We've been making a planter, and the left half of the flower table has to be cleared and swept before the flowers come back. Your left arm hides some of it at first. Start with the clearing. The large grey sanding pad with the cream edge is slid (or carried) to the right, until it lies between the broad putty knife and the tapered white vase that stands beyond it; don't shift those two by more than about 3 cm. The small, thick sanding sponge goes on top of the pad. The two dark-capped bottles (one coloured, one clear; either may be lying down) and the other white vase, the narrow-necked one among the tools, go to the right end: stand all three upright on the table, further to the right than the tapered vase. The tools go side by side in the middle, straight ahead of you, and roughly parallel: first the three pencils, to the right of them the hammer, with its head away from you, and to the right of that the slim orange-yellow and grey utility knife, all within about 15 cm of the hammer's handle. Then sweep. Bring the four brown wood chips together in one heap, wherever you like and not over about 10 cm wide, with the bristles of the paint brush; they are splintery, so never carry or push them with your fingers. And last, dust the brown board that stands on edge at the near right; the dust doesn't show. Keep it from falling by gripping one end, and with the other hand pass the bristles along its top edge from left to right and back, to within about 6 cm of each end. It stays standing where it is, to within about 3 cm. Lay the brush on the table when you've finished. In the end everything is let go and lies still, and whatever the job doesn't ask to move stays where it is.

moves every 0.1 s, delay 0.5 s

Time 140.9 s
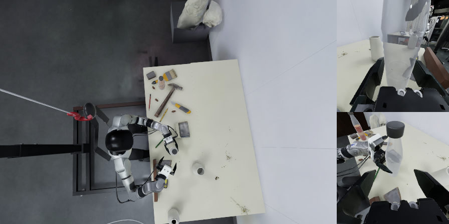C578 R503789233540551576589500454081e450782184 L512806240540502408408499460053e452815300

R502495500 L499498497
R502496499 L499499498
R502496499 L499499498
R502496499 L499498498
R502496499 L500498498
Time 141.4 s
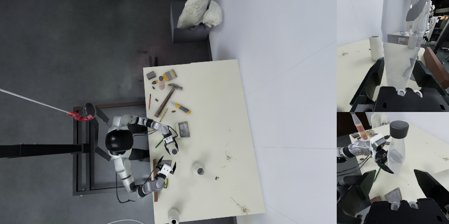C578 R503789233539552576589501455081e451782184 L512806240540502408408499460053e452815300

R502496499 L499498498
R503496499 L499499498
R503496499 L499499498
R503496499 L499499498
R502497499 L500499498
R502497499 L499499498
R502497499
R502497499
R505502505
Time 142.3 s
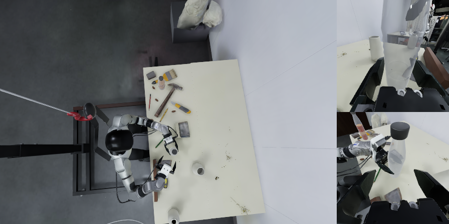C578 R503788234538552577589501455081e451782184 L512806240540502408408499460053e452815300

R508506511
R511514520
R512519523500500501500
R509516518
R508514514
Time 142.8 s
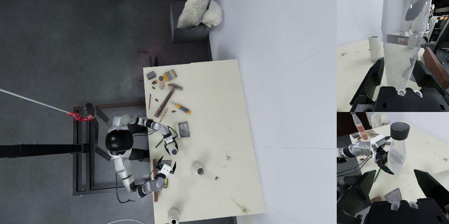C578 R503788234539551577589500455081e451782184 L512806239540502408408499460053e452815300

R508511512
R508510513
R506507508
R505506507
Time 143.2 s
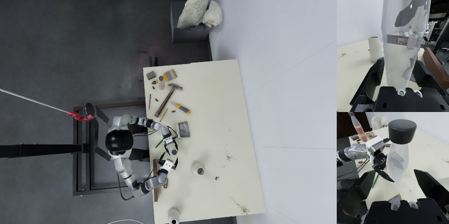C578 R506792241538550578589501455081e455785187 L512806239540502408408499460053e452815300

R505504507
R505504507
R505504507
R504503505
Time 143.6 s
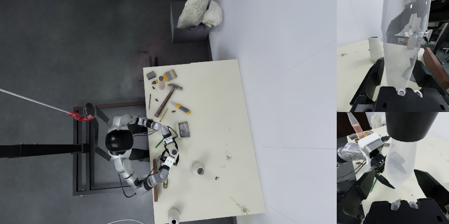C578 R509796245538550578589502455081e459788190 L512806239540502408408499460053e452815300

R504502505
R504503506
R503502506
R501502504500499500460 L500498499
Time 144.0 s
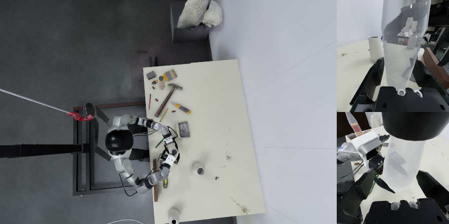C578 R510798247538551577589502455081e460789191 L512806239540502408408499460053e452815300

R500503502500499500460 L499498499
R500502502500500500460 L499498499
R496503503500498502460 L500498499
R496503503500498502460 L500498499
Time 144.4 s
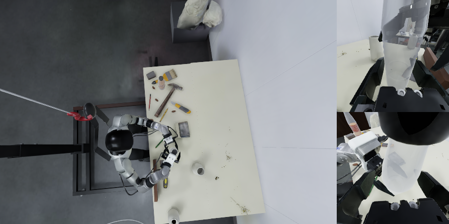C578 R511798249539550577589501455081e461789192 L512806239540502409409498460053e452815300

R496503504500498502460 L500498499
R496503504 L500498499
R496503503 L500498499
R496503504 L500498499
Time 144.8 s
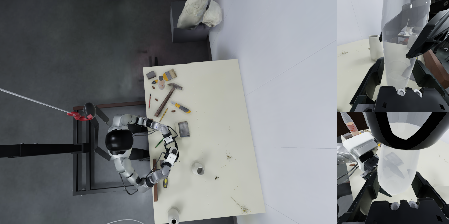C578 R512798248541550576588499453053e461790193 L512807239540502408408498460053e452815300

R496503504 L500498499
R496503503 L500498499
R496503503 L500498499
R496502504 L500498499
R496502504 L500498499
R496503503
R496503504
R496503504
R496503504
R496503504
R496503504 L500499499500501499530
R496503504 L500499499500501499530
R496502503 L500500500500500500524
R503496498500501497490 L501510504501499505507
R503496498500501497490 L501511504501498505500
R504495498500501497490 L501511504501498505500
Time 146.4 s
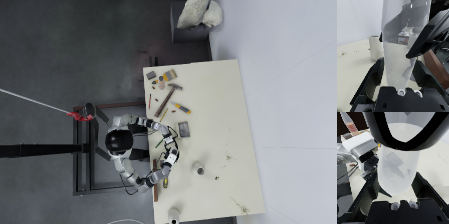C578 R512798248541550576588499453053e461790193 L512806239540502408408499460055e452815300

R504495498500501497490 L501511504501499504500
R504496498 L501512504501499505500
R504496498 L501512505501499505500
R503496497 L501511505501498505500
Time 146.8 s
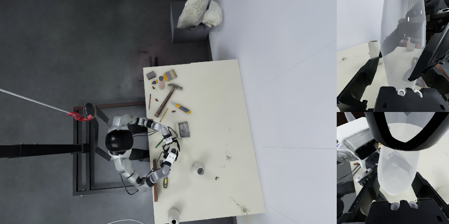C578 R510800250537552577590503456053e461790193 L512803238538499408408503462080e453814299

R503496497 L501511505501498505500
R503496497 L498511513501498505500
R504496497 L494511521502499505500
R507496493500504498490 L490510532501499504500
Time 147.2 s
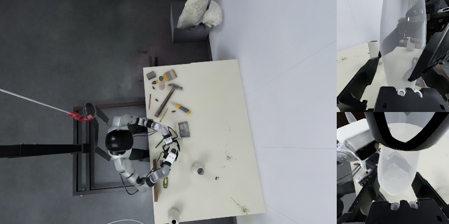C578 R510800250537551578590503456053e461790193 L512803238538499408408503462080e453814299

R511496488499507498490 L487508539500499504500
R513496485499508498490 L486507539499499504500
R517496479499512498490 L489507541499495504500
R520495474499514498490 L493509543498490504500
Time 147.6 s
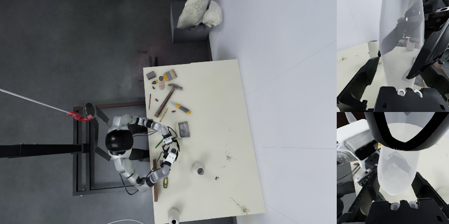C578 R510800250536551578590503456053e461790193 L511803239538499408408503462080e452815300

R523495469499516498490 L495511546498487504500
R517495477499512498490 L498509533498490504500
R518495474499513498490 L499509534498489503500
R519495470499515498490 L499512539498487504500
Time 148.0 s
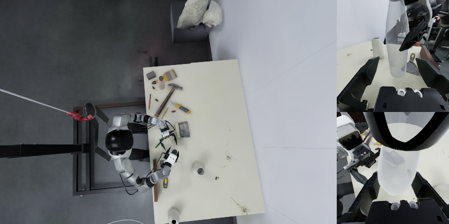C578 R512800247540552576588503452053e461790193 L507804251539500408408503461080e446817307

R522495465499518498490 L498515546499484504500
R522495462499519498490 L498514547499483503500
R522494460499519498490 L497514548499482503500
R520494462498518498490 L497514544499483503500
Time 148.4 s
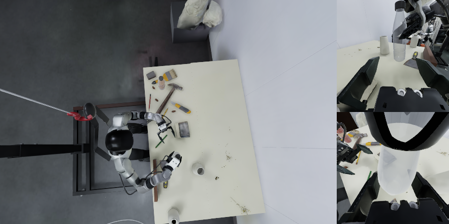C578 R518800240550553568579503439053e460789192 L505806263549497413413501451080e437818312

R518494461498518498490 L495514545500483503500
R518493459498519497490 L493514546500482504500
R516492461499518497490 L492514543500483504500
R514493460499518497490 L491513543499483504500
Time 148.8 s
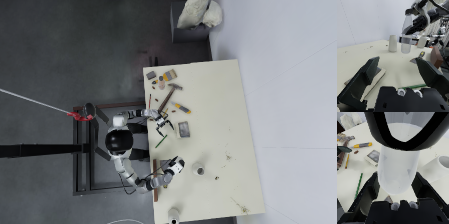C578 R523800230561553559568503427053e460789191 L504809275562496422421499438080e430819314

R513494458498519498490 L490514545499483504500
R512494460498518498490 L489514543500484504500
R511493459498518498490 L488514543500483504500
R511491458498519496490 L486516546499482505500
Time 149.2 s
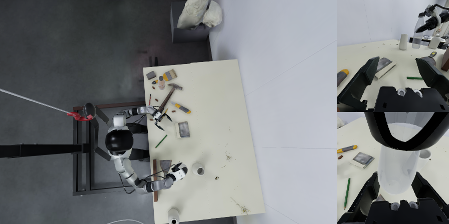C578 R530800217572554543550503414053e459788191 L503812291577496437437499423080e422819314

R509491460498518497490 L486516543499483505500
R508491460498518497490 L484515544500483505500
R506493459498518497490 L482515545500482506500
R505493462498517497490 L482515543500483506500
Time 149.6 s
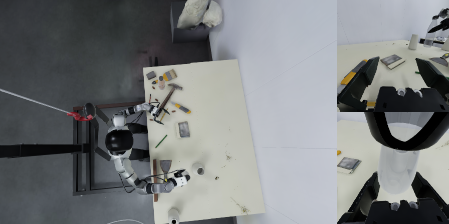C578 R533800207578555530535502406053e459788190 L501813302586495449449499414080e416819313

R504493462498517497490 L481514543499483505500
R503494460498519497490 L479515545499482505500
R502493463498517497490 L479515542499483506500
R501492463498517497490 L477514543500482506500
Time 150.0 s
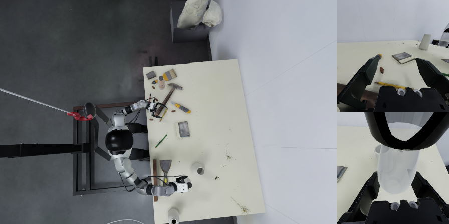C578 R535800193583555511513501401053e460788191 L497815316595495468468498405080e411819312

R500493461498518497490 L476513545500482506500
R499493463498517497490 L476513542500483506500
R497495464498517497490 L476512543500483505500
R496496463497518498490 L474512545500481505500
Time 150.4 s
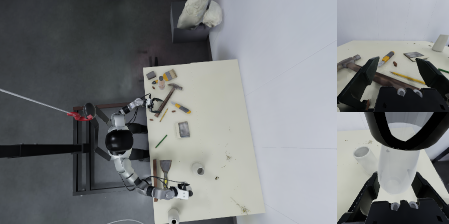C578 R536800183584555497495501400053e460788191 L493817327599495484484498401080e408818310

R496496466497517498490 L475512543500482506500
R495497467497517498490 L475511544500482506500
R494500467497517498490 L475511546499482506500
R494500470497516497490 L476510544499483505500
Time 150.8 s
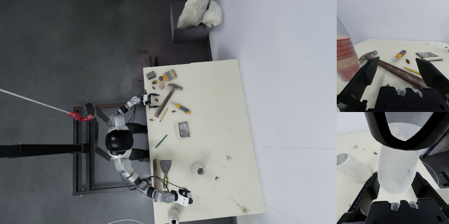C578 R536801171582554481477501403053e461787192 L488818339600496502502498400080e406817309

R494506470497516497490 L478508540500485505500
R493513471497516498490 L479507538500486505500
R494520477497512499490 L483507527500490505500
R497520486496507499490 L486507517500494505500
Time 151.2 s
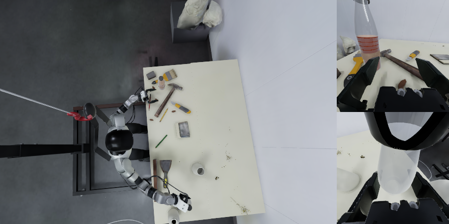C578 R534803161577554465458501409053e462788192 L483819351598497521521498402080e405818309

R499514491496503498490 L488507510500496505500
R500508493496502498490 L489507509500497505500
R498506495497501500490 L489507508500497505500
R497506497497501502490 L489507508500498505500
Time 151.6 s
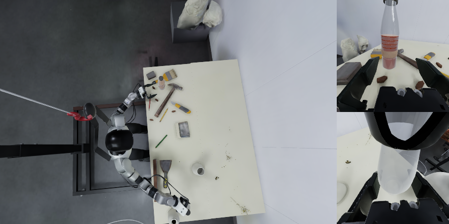C578 R532809153570554453443502418053e462790194 L479820362594497535535498406080e406818310

R496506498498501503490 L489507508500498505500
R496506498498501504490 L489508508499498505500
R496506498498500504530 L489507508499497505500
R496506498498500504530 L490507508499498505500
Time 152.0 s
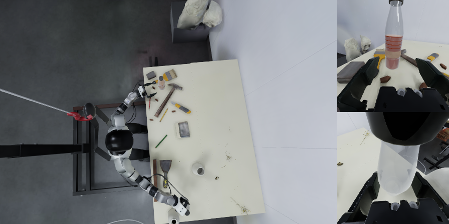C578 R532813151570551449440503420053e462793195 L479820363593497537537498407080e407818310

R496505498498500503524 L490507508500498505500
R496504498498501503506 L490507507500498505500
R496504498498501503500 L489507508500497505500
R496504499498500503500 L489507508500498505500
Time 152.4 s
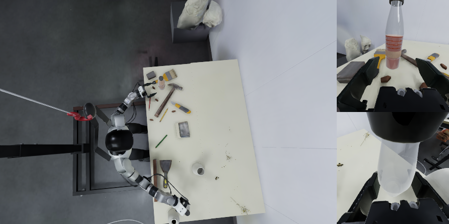C578 R532814151570550449440503420057e462793195 L479820364593497538538498407080e407818310

R497504499498500503500 L489507507500498506500
R497504500498500503500 L489507508500498506500
R497504499499500503500 L490507508500498505500
R497504500499500503500 L490507507499498505500
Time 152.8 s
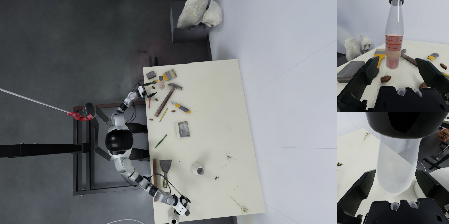C578 R532814150570550449440502420081e462793195 L479820364593497538538498407080e407818310

R497504499499500503500 L489508508499498506500
R493500501498501503500 L489507508500498506500
R489497504498501503500 L489507507500498505500
R484490509498500503500 L489506507500498505500
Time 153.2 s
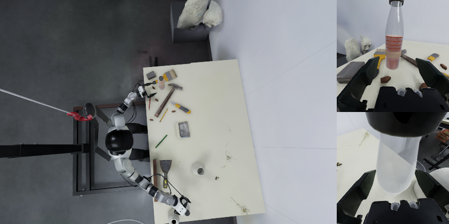C578 R532814150570550449440502420081e461794195 L479820364593497538537498407080e407818310

R485482511 L489506508500497505500
R488474509497500498500 L489507508500498505500
R489478508497500498500 L490506507500498505500
R490483506 L489507507499498505500
R492485504 L489507508500497505500
R493486503 L489507507500498505500
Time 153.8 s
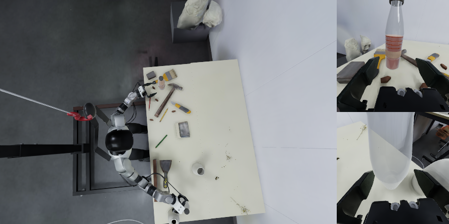C578 R527814153567554449440500420081e459797195 L479820364593497537537498407080e407818311

R494488502 L489507507500498506500
R494489501 L489507507500498506500
R494489502 L489507507500498505500
R494490502 L489507507499498505500
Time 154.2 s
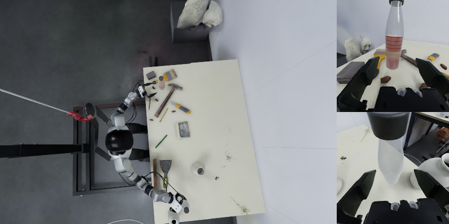C578 R524810156568553450440500420081e457799195 L479819364593497537537498407080e407818311

R496492500 L489508508499498505500
R498494498 L489508508499498505500
R499495498 L489508508499497505500
R499494498 L489508508500497506500
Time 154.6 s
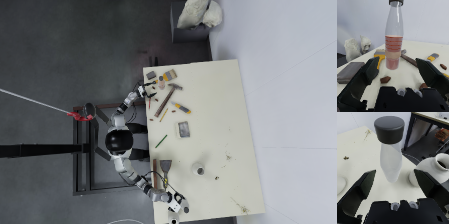C578 R522808158568553450440500420081e457799195 L479819364593497537537498407080e407818310

R499494498 L489507508500498506500
R500494498 L489507507500498505500
R500494498 L490507507500498505500
R500495498 L489507507500498505500
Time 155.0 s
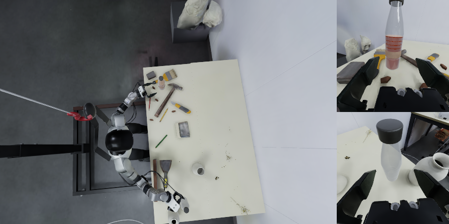C578 R521807158568553450440500420081e457800195 L479819364593497538537498407080e407818310

R500494498 L489508507500498506500
R500494498 L489508507499498506500
R500495498 L489508507499498505500
R500495498 L490507507500498505500
R500494498 L489507508500498505500
R500495498 L489508508500498506500
R500495498 L489508508499498506500
R500495498 L489508507499498505500
R500495498 L489507507499498505500
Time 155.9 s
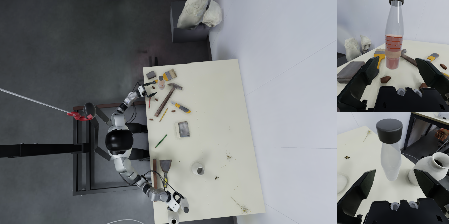C578 R521807158568553450440500420081e457800195 L479819364593497538538498407080e407818311

R500495498 L489507507500498505500
R500495498 L489507507500498505500
R499496498 L489506507500498505500
R499498498 L489507507500498505500
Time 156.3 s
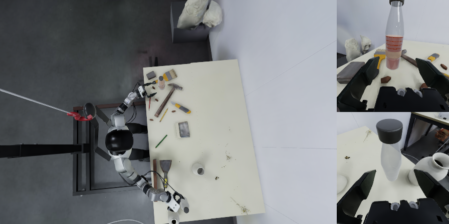C578 R521807158568553450440500420081e457800195 L479819364593497538538498407080e407818311

R499498498 L489507507500498505500
R499498498 L496507512500498505500
R500498499 L503507516499498506500
R500497499 L513507522499498506500
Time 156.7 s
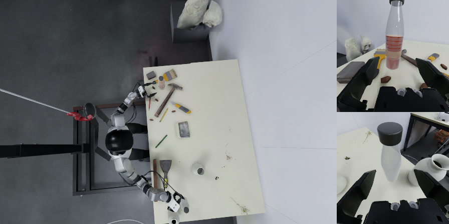C578 R521806158569552449440500420081e457800195 L479819364593497538538498407080e407818311

R500498499 L518509525499497507500
R500498499 L519512524499497507500
R500498499 L516515521499497508500
L511515518499498508500
L508513516500498507500
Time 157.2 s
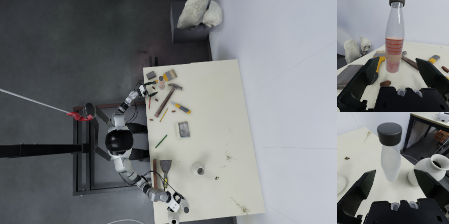C578 R521806158568552449440499420081e457800195 L483818366593495537537497407080e411818314

L503512514500498506500
L501511512500498506500
L496510510500498506460
L493509508501498506460
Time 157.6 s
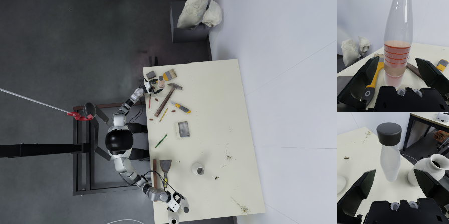C578 R521806158568552448440499420081e457800195 L492818371593496537537497407080e419817318

L491508508501498505460
L492508507500499505460
L492508507500499505460
L492508507500499506460
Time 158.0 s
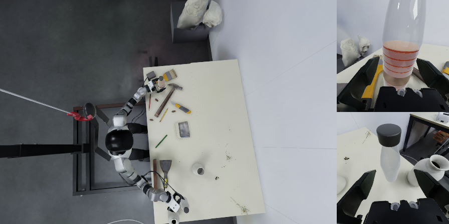C578 R521806158568551448440499420081e457799195 L497819373592497538538497408074e424816320

L492504507500498505490
L492500507500498505490
L491491507500498505490
L491483507501499504490
